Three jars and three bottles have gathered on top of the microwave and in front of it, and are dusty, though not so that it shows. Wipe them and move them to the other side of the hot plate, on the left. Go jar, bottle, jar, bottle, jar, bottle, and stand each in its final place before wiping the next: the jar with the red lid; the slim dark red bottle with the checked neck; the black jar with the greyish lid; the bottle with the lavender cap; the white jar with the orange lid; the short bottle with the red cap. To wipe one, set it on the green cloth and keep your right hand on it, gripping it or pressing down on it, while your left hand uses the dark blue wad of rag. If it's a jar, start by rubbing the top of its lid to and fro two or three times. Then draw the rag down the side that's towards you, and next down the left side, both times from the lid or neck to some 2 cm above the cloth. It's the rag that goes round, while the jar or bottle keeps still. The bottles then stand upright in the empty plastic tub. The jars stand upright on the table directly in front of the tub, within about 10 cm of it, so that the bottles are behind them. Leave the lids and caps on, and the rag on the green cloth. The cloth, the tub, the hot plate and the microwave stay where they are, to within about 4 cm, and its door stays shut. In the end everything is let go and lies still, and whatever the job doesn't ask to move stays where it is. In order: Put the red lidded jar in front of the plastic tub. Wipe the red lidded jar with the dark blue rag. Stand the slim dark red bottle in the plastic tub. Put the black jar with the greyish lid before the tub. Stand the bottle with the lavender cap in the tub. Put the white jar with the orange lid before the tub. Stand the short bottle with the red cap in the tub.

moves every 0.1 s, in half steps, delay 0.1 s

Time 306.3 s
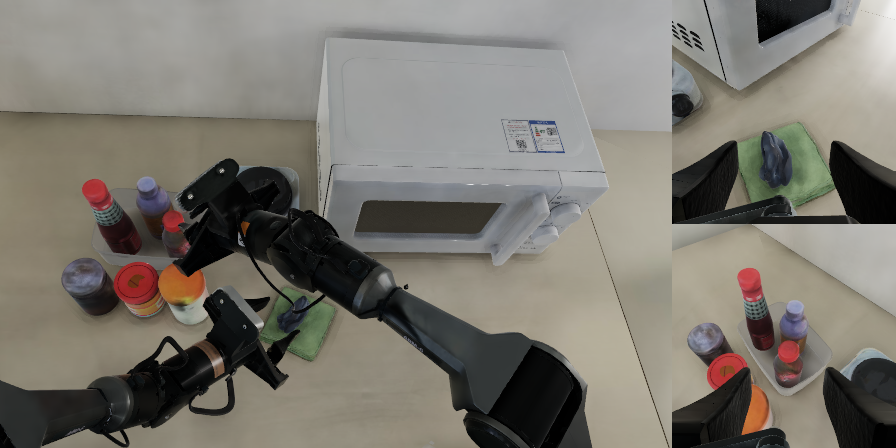C561 R467660339440562550565501576051 L497694315564549559568498427062

done
